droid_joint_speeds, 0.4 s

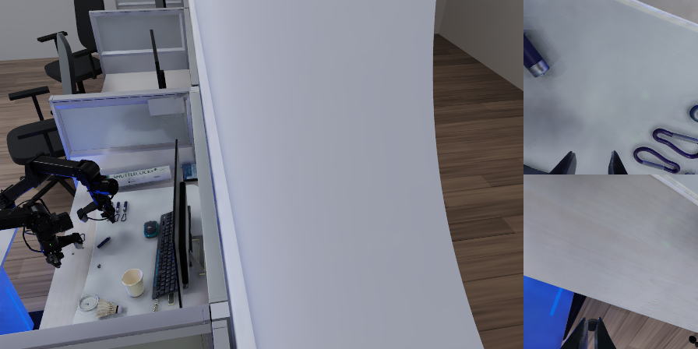R joints 29 106 89 -71 2 4, 309 -132 108, -1 -2 -100, 42 -91 2, 7. L joints -24 141 147 -82 -3 130, 478 85 110, 18 -6 -98, -41 90 -13, 22. Camera 874 -1278 1305, 13 79 -60, 99 -16 0

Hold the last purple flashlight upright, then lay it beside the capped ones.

[-0.12, -0.15, 0.07, -0.22, 0.00, 0.01, 1.00, -0.15, -0.07, -0.10, 0.05, -0.05, -0.67, 0.74]
